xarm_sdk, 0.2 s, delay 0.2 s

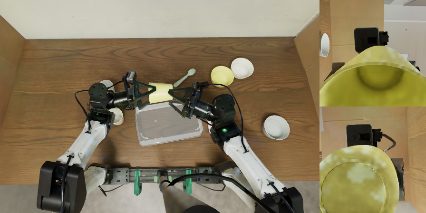R 275 -32 285, 41 91 -8, -7 -6 -100, 87. L 289 35 293, 19 -98 -1, 3 -1 100, 76. Camera 33 15 910, 32 0 -95, -1 -100 0
right.set_servo_cartesian([274.5, -32.2, 285.3, -94.7, 2.2, -24.3])
right.set_gripper_position(800)
left.set_servo_cartesian([289.4, 35.2, 293.4, 90.6, 1.6, 10.8])
left.set_gripper_position(696)

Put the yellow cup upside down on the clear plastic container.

right.set_servo_cartesian([282.6, -14.6, 293.5, -94.1, -0.3, -26.5])
right.set_gripper_position(770)
left.set_servo_cartesian([290.0, 35.4, 295.0, 90.6, 1.3, 11.0])
left.set_gripper_position(325)
